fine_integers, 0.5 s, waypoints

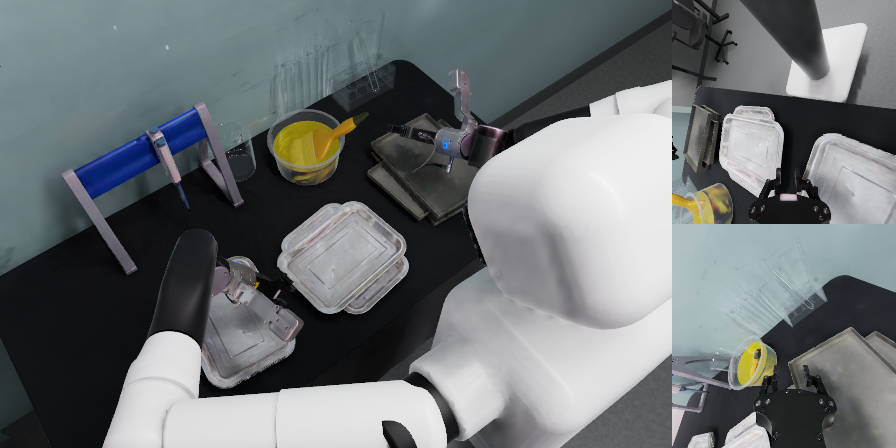R 559 -246 123, 86 10 -51, -25 -78 -57, 44. L 381 180 75, -8 -51 -86, -25 84 -48, 25. Camera -82 375 1103, 44 -31 -84, -57 -82 0
55853,-24649,12283,-23133,7235,-12645,4416,38139,18034,7512,3375,-28779,7726,2543

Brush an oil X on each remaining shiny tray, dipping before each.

59311,-16995,13835,-19675,9896,-12561,4491,38639,16613,6983,1361,-28446,6978,2650
